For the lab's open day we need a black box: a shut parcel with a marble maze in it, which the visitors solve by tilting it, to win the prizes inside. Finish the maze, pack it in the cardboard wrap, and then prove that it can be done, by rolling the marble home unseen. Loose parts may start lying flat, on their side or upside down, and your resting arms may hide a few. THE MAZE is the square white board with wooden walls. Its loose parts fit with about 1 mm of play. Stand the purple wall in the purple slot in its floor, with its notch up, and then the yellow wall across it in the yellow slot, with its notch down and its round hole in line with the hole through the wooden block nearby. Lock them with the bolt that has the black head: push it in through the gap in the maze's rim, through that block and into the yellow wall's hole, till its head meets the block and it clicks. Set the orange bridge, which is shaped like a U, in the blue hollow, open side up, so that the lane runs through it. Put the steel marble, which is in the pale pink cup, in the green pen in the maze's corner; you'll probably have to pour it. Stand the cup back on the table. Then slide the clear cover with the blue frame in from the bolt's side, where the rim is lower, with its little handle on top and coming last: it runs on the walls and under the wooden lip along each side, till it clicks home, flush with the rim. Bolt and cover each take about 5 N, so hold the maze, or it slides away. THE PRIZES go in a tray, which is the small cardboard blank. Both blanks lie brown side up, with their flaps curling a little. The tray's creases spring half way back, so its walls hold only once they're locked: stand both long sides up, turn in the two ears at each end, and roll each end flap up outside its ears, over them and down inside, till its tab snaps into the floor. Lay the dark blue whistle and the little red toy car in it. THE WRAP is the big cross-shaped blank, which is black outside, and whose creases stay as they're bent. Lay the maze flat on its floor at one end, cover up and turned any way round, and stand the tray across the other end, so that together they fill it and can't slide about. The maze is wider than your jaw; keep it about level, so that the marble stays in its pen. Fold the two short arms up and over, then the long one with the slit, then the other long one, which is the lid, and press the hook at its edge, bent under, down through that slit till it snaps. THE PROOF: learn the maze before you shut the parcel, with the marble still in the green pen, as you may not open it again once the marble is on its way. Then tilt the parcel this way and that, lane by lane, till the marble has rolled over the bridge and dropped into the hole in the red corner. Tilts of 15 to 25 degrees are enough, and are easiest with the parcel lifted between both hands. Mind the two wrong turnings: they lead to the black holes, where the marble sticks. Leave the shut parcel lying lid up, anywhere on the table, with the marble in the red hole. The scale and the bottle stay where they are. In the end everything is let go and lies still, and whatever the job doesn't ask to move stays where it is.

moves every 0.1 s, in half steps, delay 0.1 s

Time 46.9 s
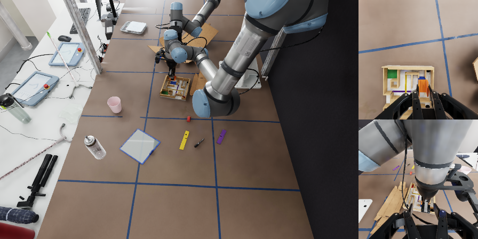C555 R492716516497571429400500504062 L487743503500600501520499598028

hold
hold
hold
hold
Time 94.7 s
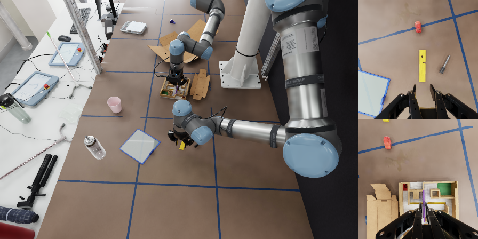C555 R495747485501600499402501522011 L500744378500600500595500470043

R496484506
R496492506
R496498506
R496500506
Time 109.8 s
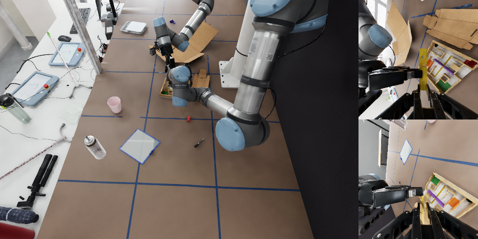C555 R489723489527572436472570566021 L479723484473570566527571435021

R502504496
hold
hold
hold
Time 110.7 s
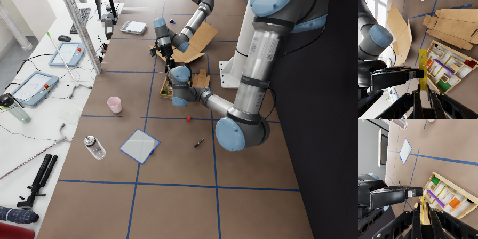C555 R489723489527572436473569567017 L479723484473570566527571435021

R500498500500500500486
hold
hold
hold
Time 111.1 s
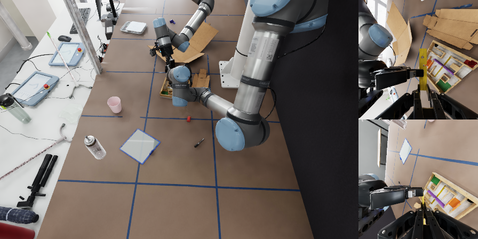C555 R489723488527572436473569567004 L479723484473570566527571435021

hold
hold
hold
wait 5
L500500498500500500522
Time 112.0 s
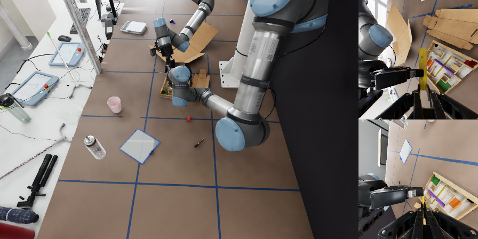C555 R489723488527572436473569567004 L479723485473570566527571435021

L500500498500500500522
L500500500500500500522
L500500500500500500522
L500500500500500500521
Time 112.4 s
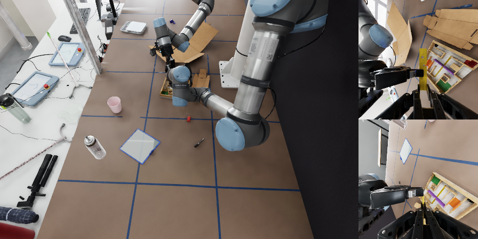C555 R490723488527572436473569566004 L479723485473570566527571435030

L500500500
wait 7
L502492492
L505484484
L509474476
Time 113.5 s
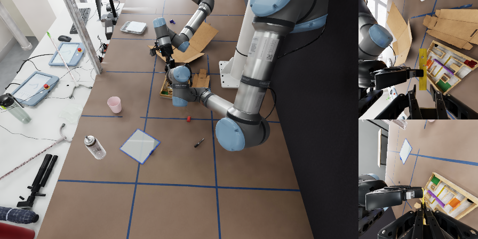C555 R489723489527572436473569567004 L479723484473570566527571435043

L511470472
L513466469
L513466467
L513464467
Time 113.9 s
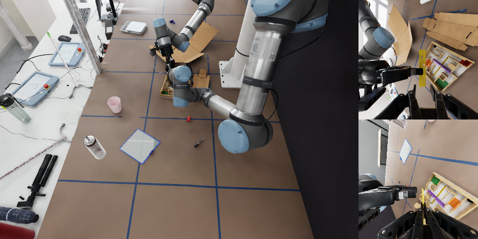C555 R489723488527572436473569567004 L481720481473570566527571435043

L511468472
L509478480
L506486488
L504492492
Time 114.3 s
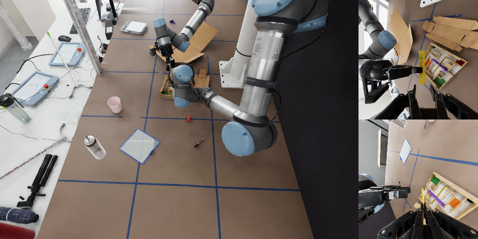C555 R489723488527572436473569567004 L482716478473570566527571435043

L502496496
hold
hold
hold
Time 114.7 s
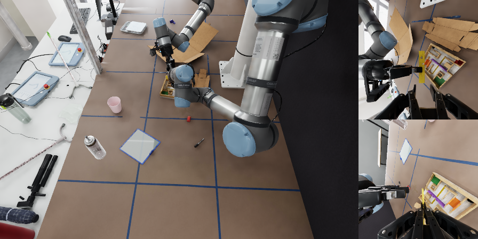C555 R489723488527572436473569567004 L482715477473570566527571435043

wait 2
L505516476494496496500
L518556409479490487500
L546606310459478474500
L543598320463480475500
L575626233446468464500
L563596287459476472500
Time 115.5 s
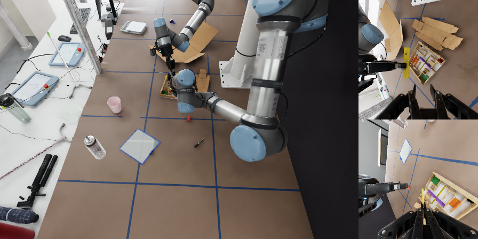C555 R489723488527572436473569567004 L486725461475580555537560429043

L600608208444466462500
L583580270457474470500
L620580203442464460500
L597556270457472470500
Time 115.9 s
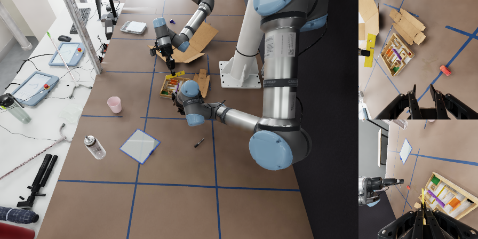C555 R489723488527572436473569567004 L494736434480591537551542425043

L627550227448466464500
L600532294461474474500
L613522281459472472500
L601512316465476475500
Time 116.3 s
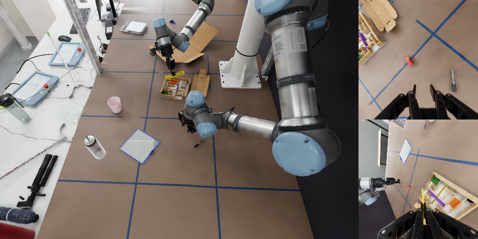C555 R489723488527572436473569567004 L508744401491599514566516426043

L576506363473482481500
L550502410484488489500
L528500451490492494500
L515500475496496496500
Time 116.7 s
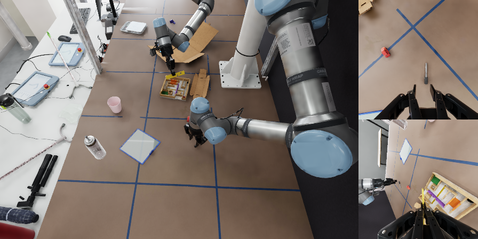C555 R489723488527572436473569567004 L518745383499600502572502431043

L508500490
L504500496
hold
hold
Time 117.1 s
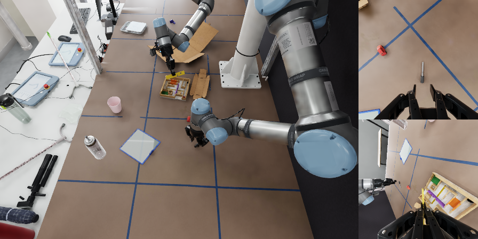C555 R489723488527572436473569567004 L520745381500600500573500432043

R498502496502502500496
R496510488508508500496
R489524476516518497496
R487538465528526495496
R486552455538536494496
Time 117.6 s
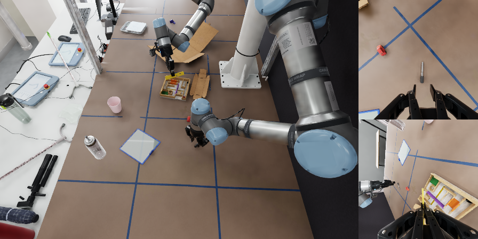C555 R488725488525574437475567570004 L520745381501600500573500432043

R484562455548544496496
R486570461558548498496
R493572470564550499496
R499570486568550501496
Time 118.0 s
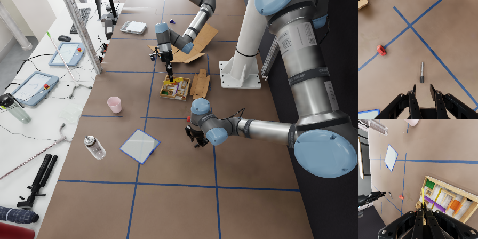C555 R486732483516584449490553584004 L520745381501600500573500432043

R508562502570548505496
R515550515570544507496
R519536527566538509496
R523524531558532510496
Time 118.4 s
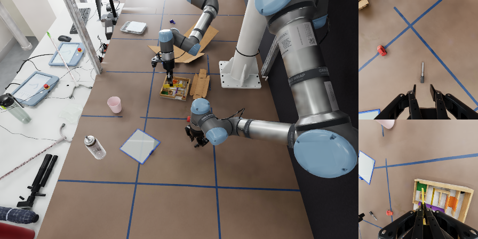C555 R485740482507596473508527596004 L519744381500600500573500432043

R523512531548524510496
R519506525536518507496
R515500515524510505496
R510500508514506503496
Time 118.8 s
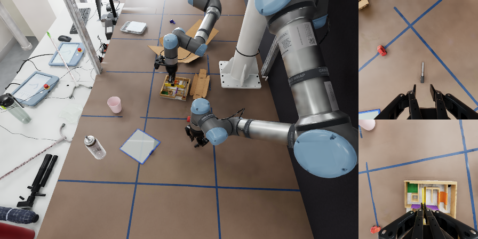C555 R487742486501600494518506598004 L519744381500600500573500432043

R508498504506502502496
R506500500
R506500498
R504500498
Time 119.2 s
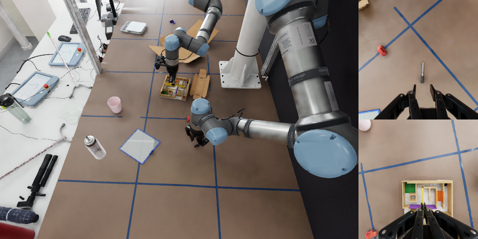C555 R488742487500600498520502598004 L519744381500600500573500432043

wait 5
R500504502
R500506502
R498508502
R498508502
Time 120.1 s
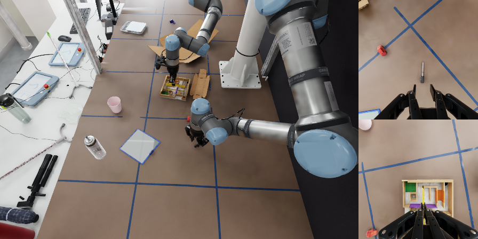C555 R489742487500600498520502598004 L519744381500600500573500432043

R498510502
R500510502
R500510502
R500510502
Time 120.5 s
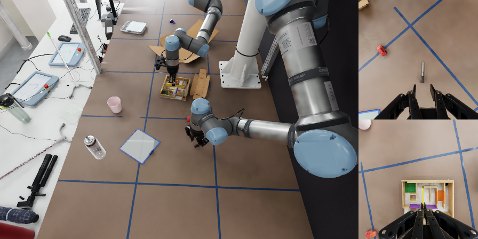C555 R488743487500600497520503598004 L519744381500600500573500432043

R500510502
R500510502
R500510502
R500510502
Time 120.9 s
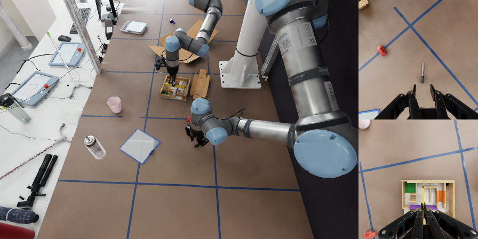C555 R488744487500600497520503598004 L519744381500600500573500432043

R500510502
R498508502
R498506502
R498504500
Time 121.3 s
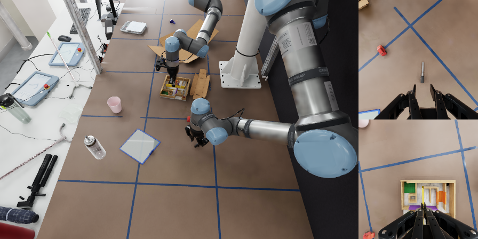C555 R488745487500600497520503598004 L519745381500600500573500432043

R500502500
hold
hold
hold
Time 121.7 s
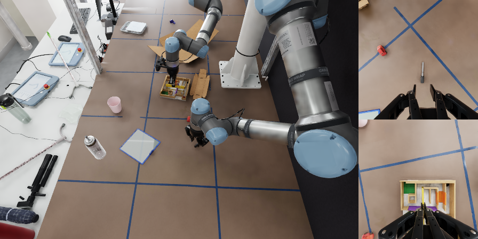C555 R488745487500600498520502598004 L519745381500600500573500432043

hold
R500500500
hold
R500504502502502500496
R500506502
R500510502
R500510502
R500512500
R500512500
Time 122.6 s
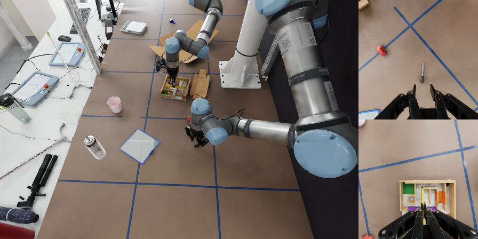C555 R488746487500600499521501598004 L519745381500600500573500432043

R500512500
R500512500
R500512500500502500496
R500512500
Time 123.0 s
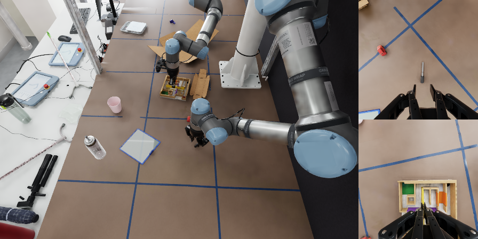C555 R488748487500600499521501598004 L519745381500600500573500432043

R500510500
R500510500
R500510500
R500510500
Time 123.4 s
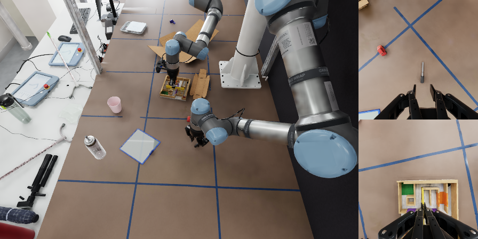C555 R488749487500600499522501598004 L519745381500600500573500432043

R498508500
R498508500
R498508498
R500508498
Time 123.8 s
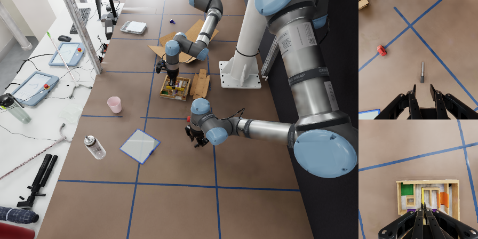C555 R488750488500600499522501598004 L519745381500600500573500432043

R500506498
R500506498
R500506500
R500508500
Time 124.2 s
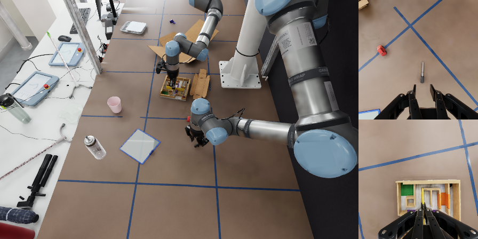C555 R488751487500600499522501598004 L519745381500600500573500432043

R500508500
R500508500
R500506500
R500506500
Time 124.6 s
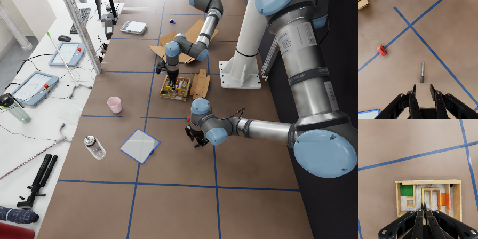C555 R488752487500600499522501598004 L519745381500600500573500432043

R500506500
R500506500
R500506502
R500506502
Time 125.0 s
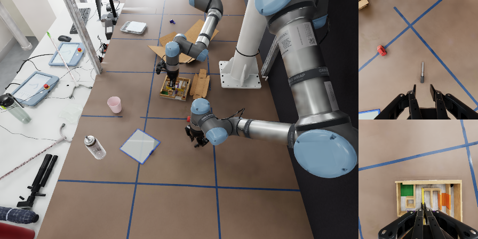C555 R488752487500600499522501598004 L519745381500600500573500432043

R502504502
R502504504
R502504504
R502506504
R502506504
R502506504
R502504504
R502504504
R502504504
R502504504500502500514
R502506504500502500508
R502506504500502500508
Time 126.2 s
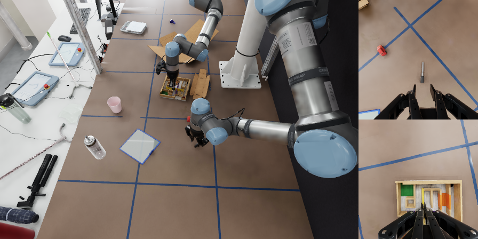C555 R488752487500600499522501598004 L519745381500600500573500432043

R502506504500500500508
R500504504500500500505
hold
hold
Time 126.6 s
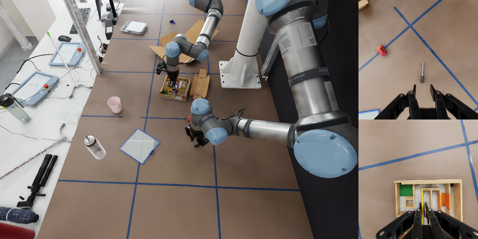C555 R489753487500600499522501597012 L519745381500600500573500432043

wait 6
R498486500
R500474500
R500464500
R500458502
R500456502
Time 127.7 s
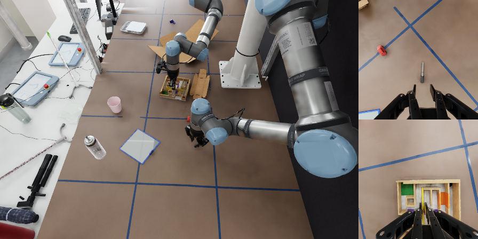C555 R489750487500600498522502598012 L519745381500600500573500432043

R500464502
R498462502
R498460504
R498458504
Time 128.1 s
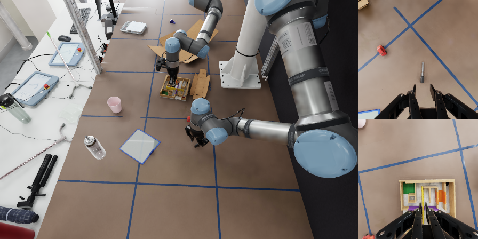C555 R489745487500600498522502598012 L519745381500600500573500432043

R500454504
R500454504
R500462502
R500474502
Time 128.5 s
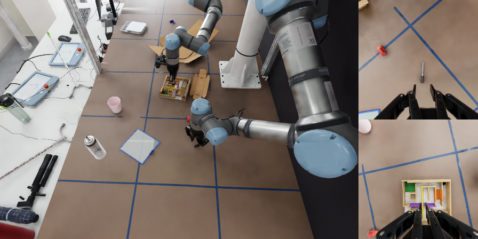C555 R488740487500600498522502598012 L519745381500600500573500432043

R500486502
R500492502
R500498502
hold
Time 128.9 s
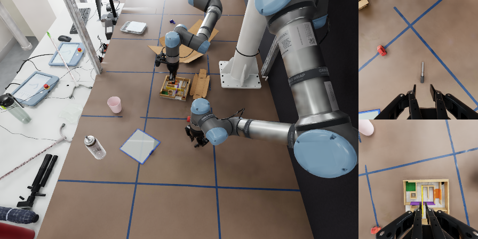C555 R489737487500600498522502597012 L519745381500600500573500432043

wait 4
R498502502498498500500
R498506504496492500500
R496510508492480502500
R496516510488468504500
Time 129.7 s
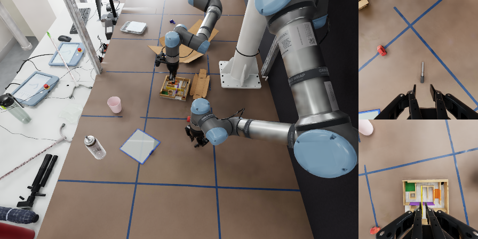C555 R488738488500600498521502598012 L519745381500600500573500432043

R497520516482454509500
R497524522479440513500
R499524530475428517500
R501524536473418521500
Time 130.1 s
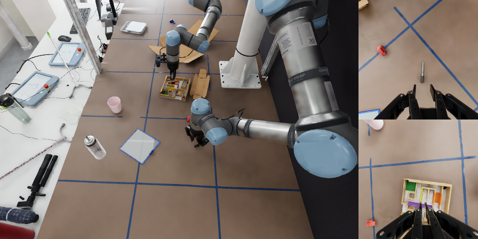C555 R488740490498600492504508600012 L519745381500600500573500432043

R506518544471412525500
R510512550469406529500
R514504555467402535500
R518496559468400539500
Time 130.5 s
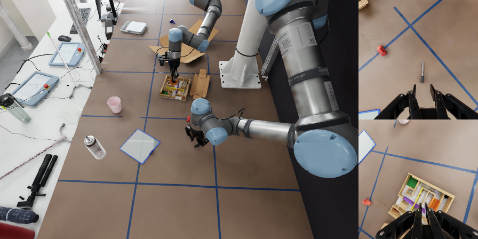C555 R488743495494597478468519593012 L519745381500600500573500432043

R523486563470402543500
R527478565470404547500
R529470567472408549500
R531464565474414549500
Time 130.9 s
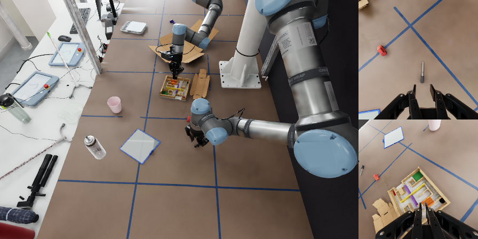C555 R491742502490592462430521569012 L519745381500600500573500432043

R533460563476422547500
R530458559480432545500
R528460551482442539500
R526464541485454533500
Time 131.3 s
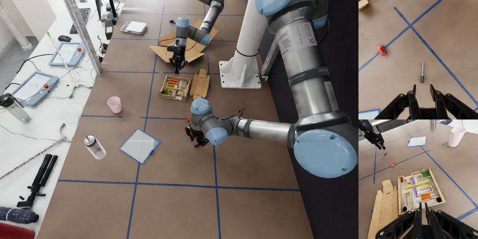C555 R494738510488585449409510540012 L519745381500600500573500432043

R519472529489466524500
R513480517493478516500
R508486510496488510500
R504492504498494504500
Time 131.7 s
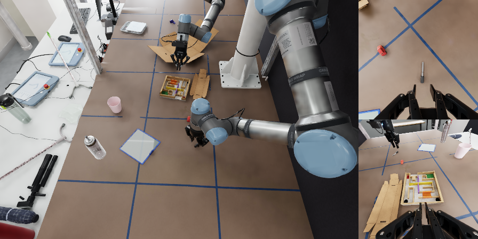C555 R497735514487581443403501524012 L519745381500600500573500432043

R502494500
R500496500
hold
hold
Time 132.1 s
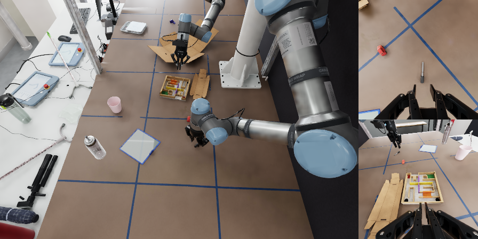C555 R497734515487581443403500523012 L519745381500600500573500432043

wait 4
R500512498500500500540
R500524496500500500540
R500536494500500500540
R502546494500500500540
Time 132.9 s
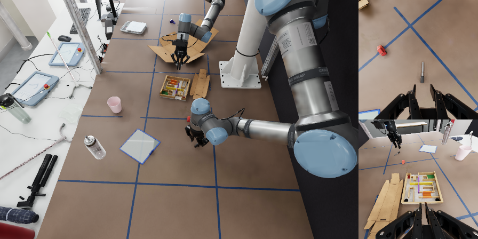C555 R497735515487581442403500523016 L519745381500600500573500432043

R504550492500500500540
R504552492500500500540
R504550492500500500528
R504546492500498500527
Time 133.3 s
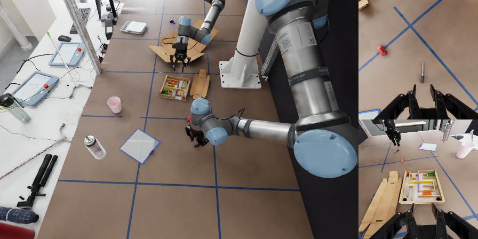C555 R497740514487581442403500523054 L519745381500600500573500432043

R504544492500498500524
R504540492500498500513
R504538494
R504534494
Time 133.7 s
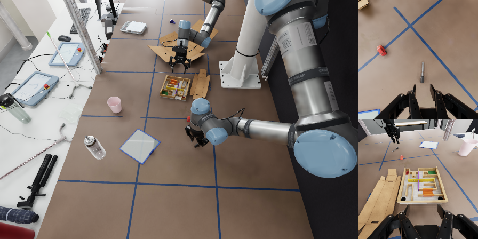C555 R497745514487581442402500522079 L519745381500600500573500432043

R504532494
R504528494
R504526494
R504524494
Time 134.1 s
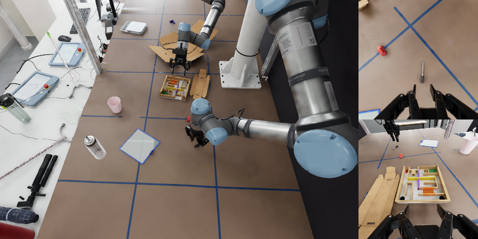C555 R497748513487581442402500522079 L519745381500600500573500432043

R504522494
R504520494
R504518496
R504518496
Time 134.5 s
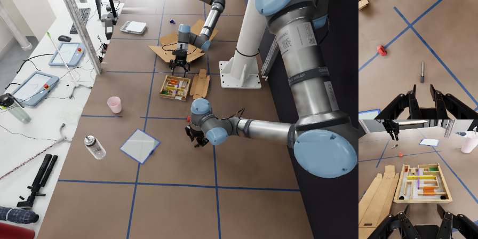C555 R497751513487581442402500522079 L519745381500600500573500432043

R504516496
R504514496
R504514496
R504512496
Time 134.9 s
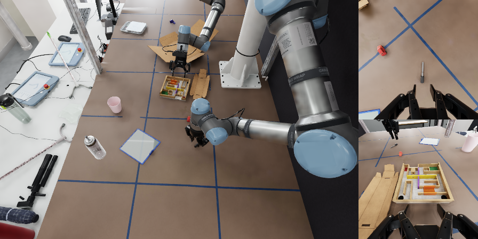C555 R496752513487581442402500522079 L519745381500600500573500432043

R504512496
R504512496
R504510496
R504508494
